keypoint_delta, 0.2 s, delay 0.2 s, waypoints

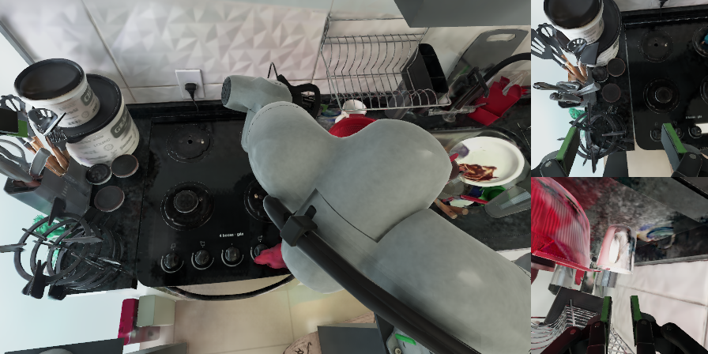R 204 642 610, 82 47 33, -48 25 84, 25. L -375 322 239, -5 87 48, 100 1 7, 91. Camera 790, 4 88 48, 100 -5 0

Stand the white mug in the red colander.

R537537554509490471515495483
